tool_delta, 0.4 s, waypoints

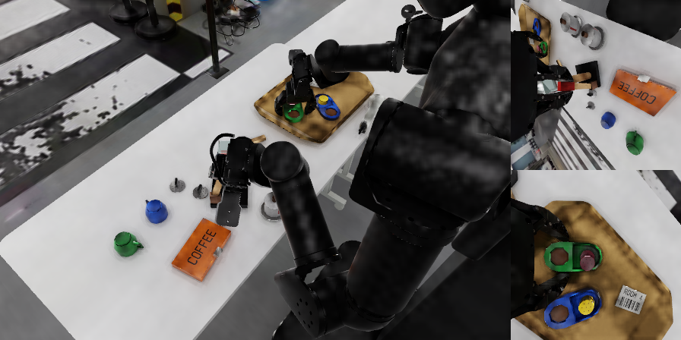R 141 912 980, -2 97 25, 100 0 7, 83. L -85 756 575, -24 83 50, -96 -27 0, 24. Camera 918, 0 79 62, 100 0 0

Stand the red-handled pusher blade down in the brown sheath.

R500500500500500500501 L503512505513500493489
